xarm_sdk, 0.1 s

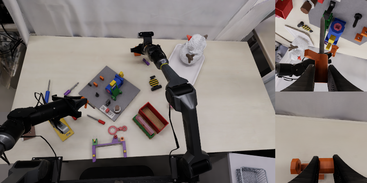R 638 -125 68, 70 13 -71, 18 -98 0, 18. L 252 150 190, 52 -68 -52, 56 73 -39, 16. Camera -3 0 859, 41 -11 -91, -2 -99 11
right.set_servo_cartesian([637.8, -125.3, 67.8, -179.6, -45.0, 10.2])
right.set_gripper_position(151)
left.set_servo_cartesian([251.8, 150.0, 190.2, -143.1, 49.5, 172.2])
left.set_gripper_position(136)

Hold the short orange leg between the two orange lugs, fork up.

right.set_servo_cartesian([637.9, -123.9, 80.2, -180.3, -45.1, 11.2])
right.set_gripper_position(0)
left.set_servo_cartesian([251.6, 149.8, 190.1, -143.2, 49.5, 172.1])
left.set_gripper_position(0)
